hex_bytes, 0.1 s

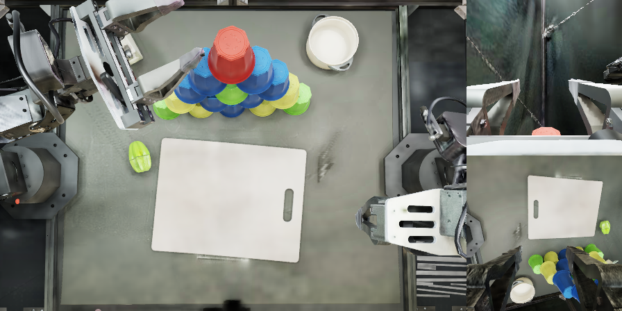R 196 455 -58, -24 97 -2, -97 -24 5, 54. L -52 374 160, 88 -31 35, 37 0 -93, 54. Camera 850, 1 100 5, 100 -1 0

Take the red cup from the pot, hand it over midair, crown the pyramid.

8008008008008008000007F9800804800800800000
